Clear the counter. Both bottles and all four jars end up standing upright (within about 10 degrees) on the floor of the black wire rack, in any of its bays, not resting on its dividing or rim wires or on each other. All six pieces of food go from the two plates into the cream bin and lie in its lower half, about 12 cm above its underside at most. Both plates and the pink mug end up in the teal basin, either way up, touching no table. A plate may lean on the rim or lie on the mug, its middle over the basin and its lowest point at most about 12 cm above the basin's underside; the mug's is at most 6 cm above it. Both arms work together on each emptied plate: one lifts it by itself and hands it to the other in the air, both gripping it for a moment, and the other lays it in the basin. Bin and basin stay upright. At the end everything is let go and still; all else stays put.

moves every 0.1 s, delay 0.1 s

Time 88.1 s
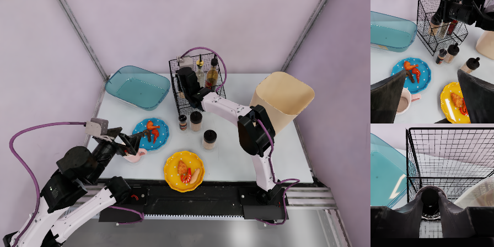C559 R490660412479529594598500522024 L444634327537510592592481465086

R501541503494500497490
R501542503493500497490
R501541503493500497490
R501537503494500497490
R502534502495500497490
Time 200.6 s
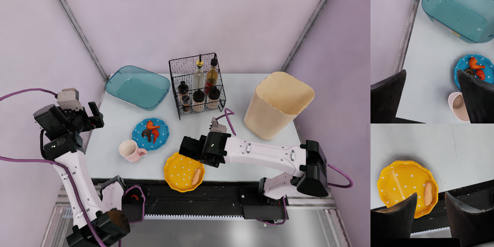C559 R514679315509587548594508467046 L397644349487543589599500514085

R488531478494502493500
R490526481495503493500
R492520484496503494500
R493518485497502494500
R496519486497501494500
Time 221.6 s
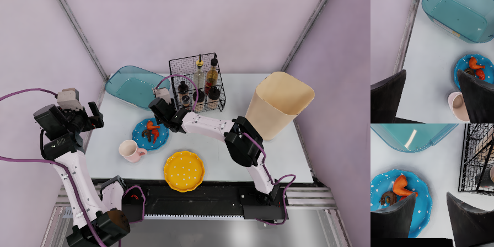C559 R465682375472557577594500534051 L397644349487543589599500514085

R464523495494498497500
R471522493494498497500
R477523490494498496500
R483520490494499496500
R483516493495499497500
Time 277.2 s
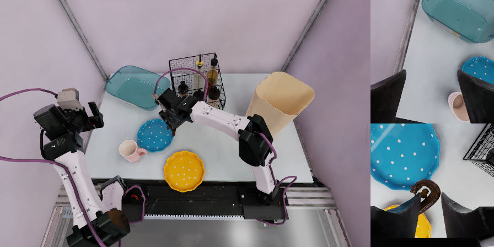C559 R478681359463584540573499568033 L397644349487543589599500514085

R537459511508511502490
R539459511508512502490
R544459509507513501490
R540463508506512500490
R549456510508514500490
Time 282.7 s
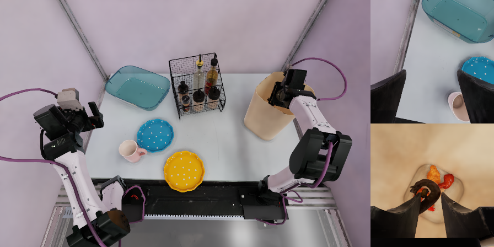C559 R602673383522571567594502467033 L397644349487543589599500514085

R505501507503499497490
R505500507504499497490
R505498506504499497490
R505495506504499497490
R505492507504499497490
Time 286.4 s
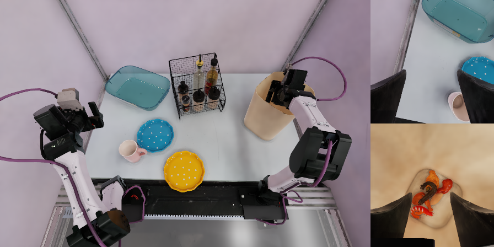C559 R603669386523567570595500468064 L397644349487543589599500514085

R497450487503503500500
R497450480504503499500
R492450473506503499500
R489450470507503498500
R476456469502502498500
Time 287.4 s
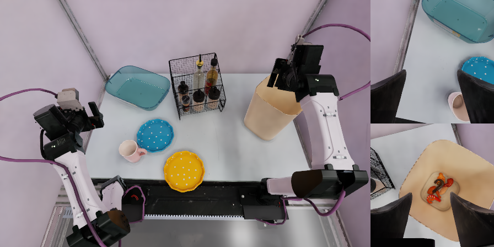C559 R587631375524558578596499471064 L397644349487543589599500514085

R469523477477506501500
R468519477479506501500
R465518477482505503478
R465520477483505504478
R463524478484505505485
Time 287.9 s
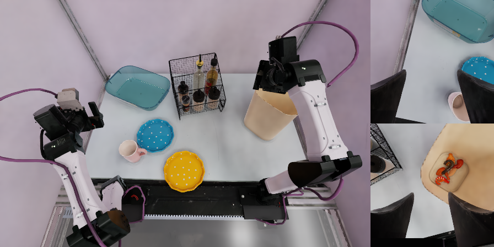C559 R572633369521572566596497472050 L397644349487543589599500514085

R473521483487505503500
R474524485490505505500
R473526487492505507500
R465529487494504509500
R471528489494502508500
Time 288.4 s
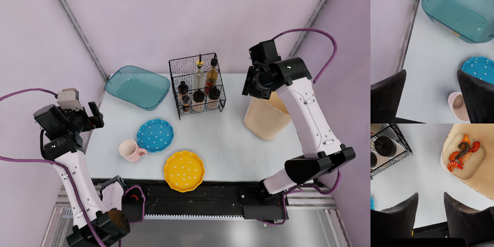C559 R559637364515579559596502472042 L397644349487543589599500514085

R469528490497502511500
R468526493501502514500
R461529492502501517500
R466522495502501514500
R464522498502501514500
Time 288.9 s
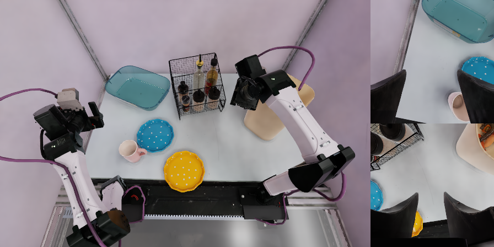C559 R548648360506583556595512472042 L397644349487543589599500514085

R463525499502501515500
R458532495501501515500
R466525496501501513500
R465522497501501513500
R463522498500501513500
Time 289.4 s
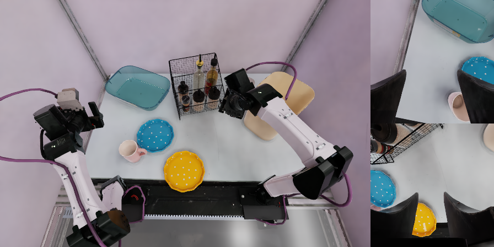C559 R536657358494582557593526473042 L397644349487543589599500514085

R459528494498501513500
R466524494498500510500
R466526494496501509500
R465529494495501509500
R459536492494500509500
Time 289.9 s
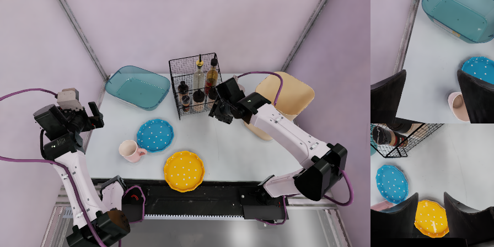C559 R524662357483579558589538474042 L397644349487543589599500514085

R467536492493500506500
R467536492492500506500
R466534492492501506500
R460537489491500506500
R468536489491500504500
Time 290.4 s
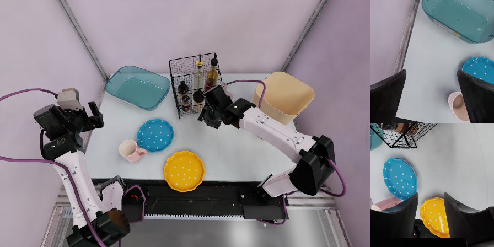C559 R512670355475580555586544474042 L397644349487543589599500514085

R468537488490500504500
R468536489490501504500
R462539487489500504500
R469535487490500503500
R468532488491500504500
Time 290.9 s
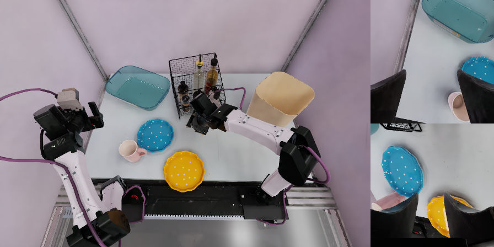C559 R499680352471583547584546472042 L397644349487543589599500514085

R467526490492500505500
R464527490492500505500
R468525491492499504500
R472521492493500504500
R477516494495500504500
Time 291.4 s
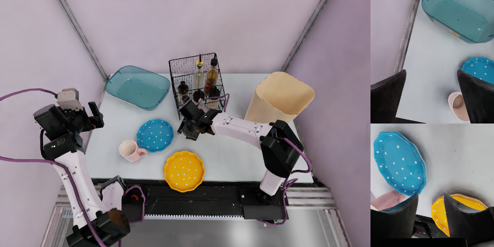C559 R488689348466586539583547469042 L397644349487543589599500514085

R478514494495500504500
R480514493495500503500
R483514493495500502500
R487513494496500501500
R488513494496500501500
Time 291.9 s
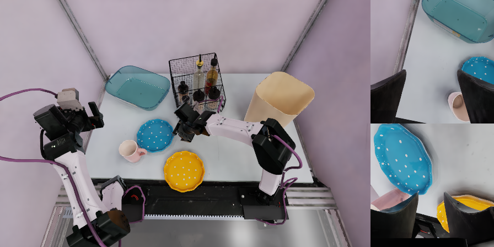C559 R483692348463585537581549469042 L397644349487543589599500514085

R489513494496500500500
R488514494496500500500
R488514494496500500500
R491513494496500500500
R494511495496500500500
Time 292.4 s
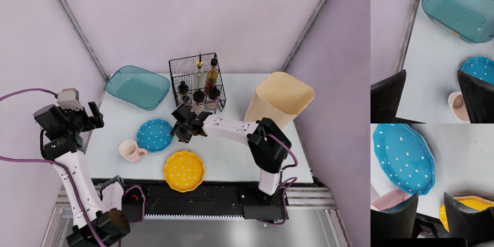C559 R480693347462585536581549468042 L397644349487543589599500514085

R495510495497500500500
R496509495
R496509496
R497510495497500499500
R497509495497500499500
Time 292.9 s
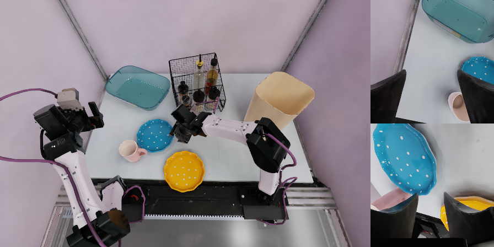C559 R479694347462585535581550468042 L397644349487543589599500514085

R498507496
R499502498
hold
hold
hold
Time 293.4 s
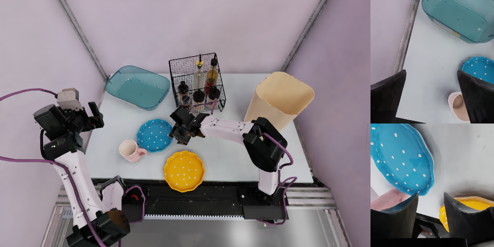C559 R478696346462586533581548467042 L397644349487543589599500514085

hold
R496507503
R491514505
R488521507
R488523506
R490516504
R491510505
R491506507
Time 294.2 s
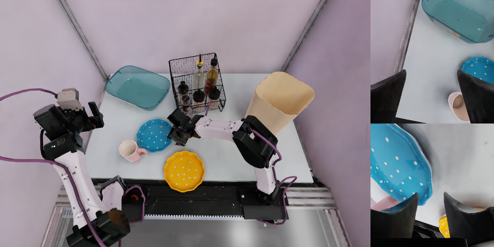C559 R475703347463587532582547466042 L397644349487543589599500514085

R492506507
R494507505
R496508504
R496507504
R495508505
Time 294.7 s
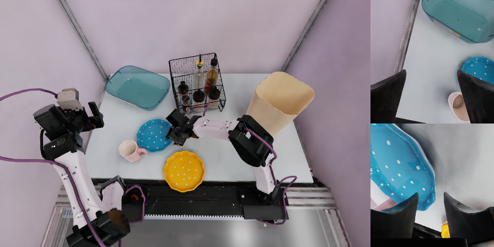C559 R473706349462587532581548466042 L397644349487543589599500514085

R495508505
R497506504
R498503503
R499501502
R499500502
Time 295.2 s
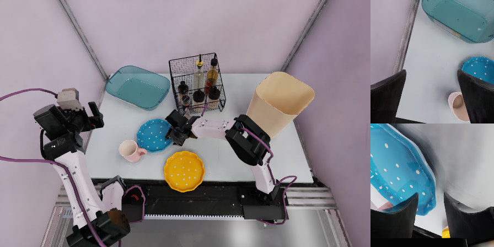C559 R472708350462587533581548466042 L397644349487543589599500514085

R499501502
hold
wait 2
R500501501500500500460
R501501501500501500460
R501500500500501500472
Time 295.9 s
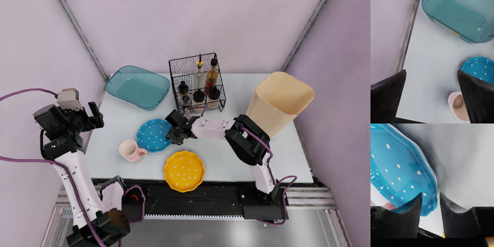C559 R472708350462587533581548467017 L397644349487543589599500514085

R500498502501501500494
R500498501501500500494
R500498501501500500494
R500498501
R500498501
R500498501
R500498501
R500498501
R500498501
R500498501
R500498501
R500498501
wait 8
R502494501 L505500499500505502500
R505489502 L509501497500509505500
R506484503 L516502494499515508500
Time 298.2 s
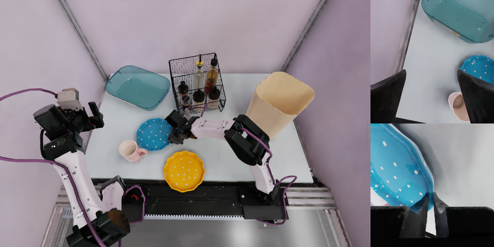C559 R472708350463587533581548467006 L397644349488543590599501513085

R507479502 L521503491498519511500
R507473502 L526506489497523512500
R505467503 L528508488497525513500
R501462503501500503494 L530509488496526513500
R497457504502500504494 L531509487496527514500
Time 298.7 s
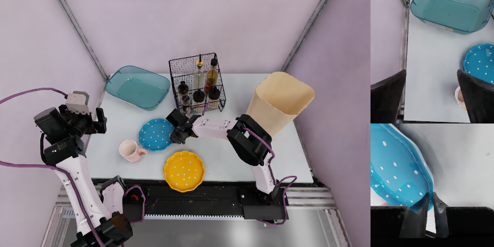C559 R475707349467589531583543465006 L403643346500542591598516493085

R494452505503499506494 L531509487496527514465
R491448507504499507494 L532508487496528514465
R490445508505499509494 L533505487497528514475
R490443509505498509494 L533502486498528514500
R493444509505498509494 L533501486499528514500
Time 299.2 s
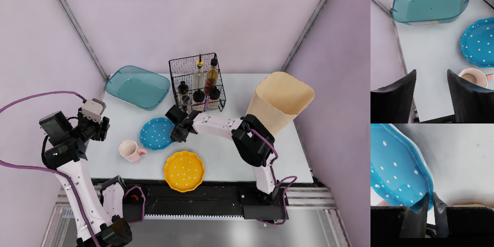C559 R477701348470591529585540464006 L412646343518547586588532464051

R495444508504497509494 L532501485499528514500
R501445507504494509494 L532502485498528514500
R505444506504492509494 L531502485498527513500
R508443505504490509494 L531503484497527513500
R508443503503488510494 L529504484497526513500
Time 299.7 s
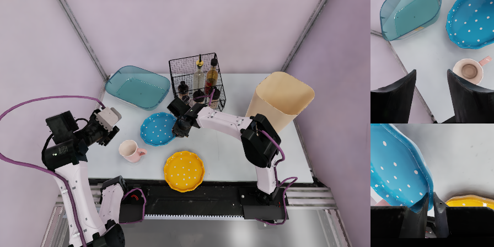C559 R481691351470591530586539467006 L422646339534553578565546440051

R507443501503487511494 L529505484496526513500
R506445499502486511494 L526506484496525514500
R504449498502487510494 L524508484495524515500
R502452497502488510494 L521508484495523515500
R500456496502489510494 L520508484495522516500
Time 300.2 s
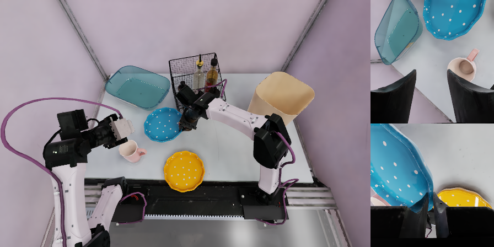C559 R488681353467591527588539474006 L434647334548561563533554423051

R499458495502489511494 L518508484496521516500
R495462495502491511494 L518508484496521516500
R492466497502493511494 L517508484496520516500
R489468497502494511494 L517508486496520517500
R487469497502495512494 L517509487496520517500
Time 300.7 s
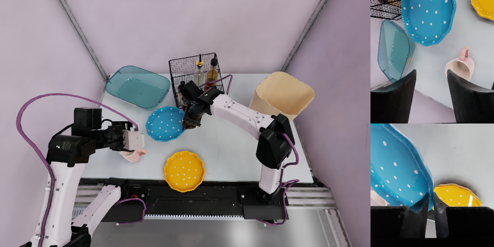C559 R492677352467591524590539480006 L443648330554570547499556417050

R487470498502495512494 L514513490496516515500
R487471498502496512494 L510515494497511512500
R487472499502496511494 L507515497497507510500
R489477499502497509494 L504513498498505508500
R491487500501498506494 L503515500498503506500
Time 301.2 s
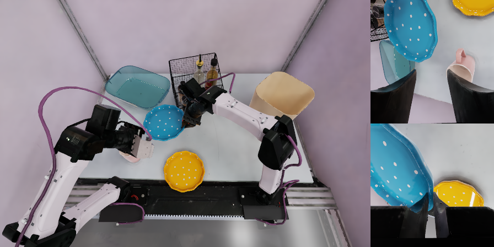C559 R489670352459588525587545483006 L451651327551579534473553419050

R495498500500499503494 L502515502498501504500
R498505501 L503514503498500503500
R499507502 L504513503
R499507502 L504513503
R500507502 L503513503
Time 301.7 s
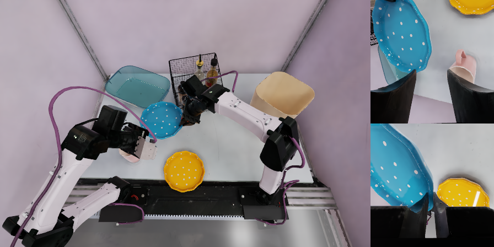C559 R488668351456586525586549484006 L452655328550580533470552420050

R500507501 L502510502
R501508500 L501507501
R501508500 L500506499
R502508500 L500506499
R502508499 L500506498
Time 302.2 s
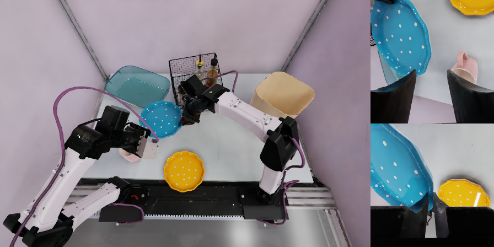C559 R488668352455586525586550485006 L453656329550580533470552420050

R502508499 L500507498
R502506499 L499506498
R501504500 L499504499
R501503501
R500503501
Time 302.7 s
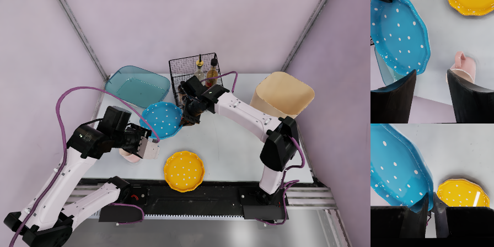C559 R488669351456586525586549484006 L453657328549581532470550419050

R500503501
hold
hold
R501498500
R501498500
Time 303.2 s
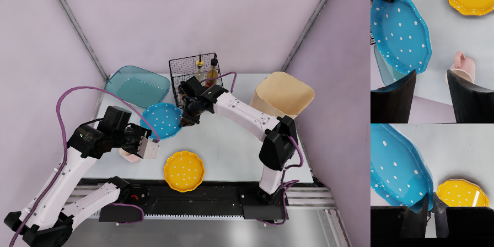C559 R488670352456587524586548484006 L453657328548581532470550419050

R501498500
R501498500
R501498500
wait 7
L504508505
L509515510499500501500
L513521514
L514521518
L511514517
L510509515502498498500
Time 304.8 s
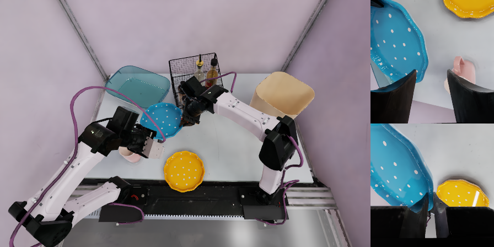C559 R488670352457587524586548484006 L455664330547584528467546417050

L509507513503498498500
L509507511502498498500
L507507509
L506506509
L505506508
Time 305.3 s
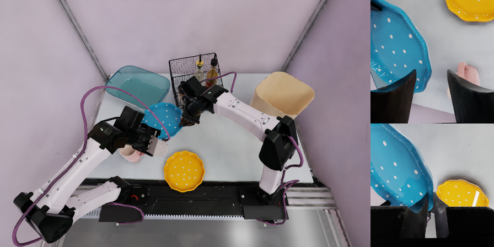C559 R488670352457587524586548484006 L458668333547584528468545417050

L506507508
L506508507
L505506507
L503503506
L502501506
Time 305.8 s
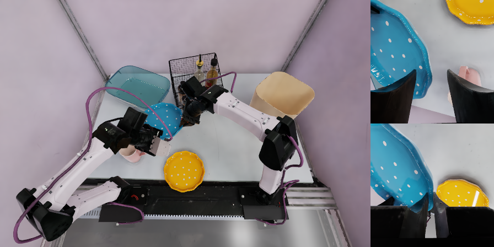C559 R488670352457587524586548484006 L460670334547584528468545417050

L502501505
L501501504
L501501504
L501501503
L501501502
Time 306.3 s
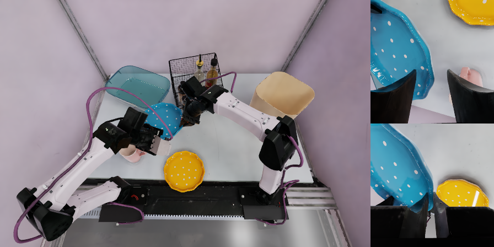C559 R488670352457587524586548484006 L460670335547583529469547417050

hold
L500500500501500500460
L500499500501501500460
L500499500500501500461
L499500498500501500486
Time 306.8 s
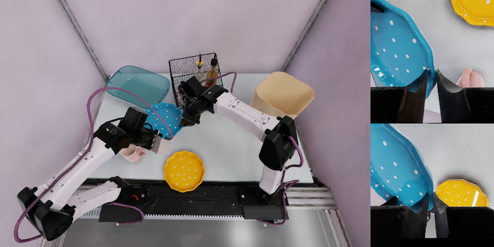C559 R488670352457587524587547484006 L460670336547583530470548417014

L499500498500501501487
L499500498500501501487
hold
hold
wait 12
R499500500500500500540
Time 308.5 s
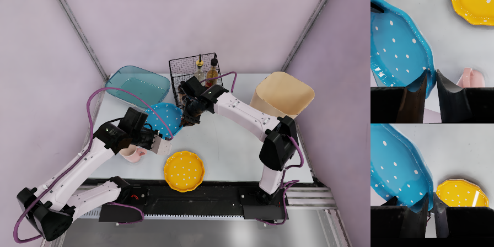C559 R488670352457587524586548484006 L460670336547583531469548418014

R499500501500500500540
R500501500500500500538 L500500500499499499488
R503510499498500497507 L508489511506500495490
R506520496495500494500 L513482519510500492490
R507523495494501493500 L514481520511500492490
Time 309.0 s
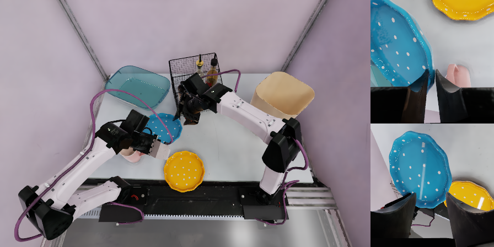C559 R486664353451582529583554487049 L457675330541589522466537413011

R507522495494501493500 L513482520511500492490
R507522496494501493500 L512483518510500493490
R506520496495500494500 L510485515508500494490
R504514497496500496500 L509487511506500495490
R503506498 L506490508504500496490
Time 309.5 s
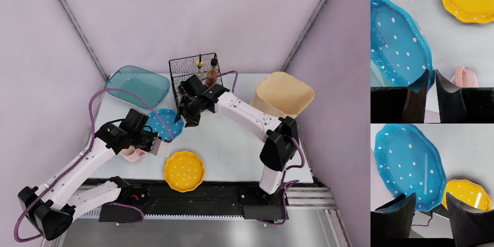C559 R487668352454585525585550485049 L459673333545585527468543416011

R502502499 L504493505503500498490
L502496502
hold
hold
hold
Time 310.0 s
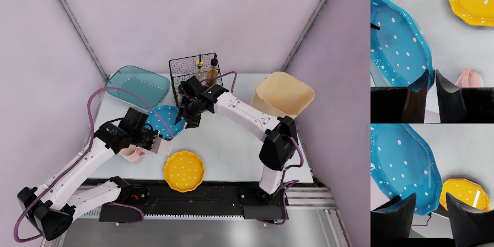C559 R488669351456586524586549484049 L460671335547583530469547417011

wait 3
L498501500
L498501500
hold
R504491498
R508484496
R512478492
R515471488
R517465484503499502500
R518462482504499503500
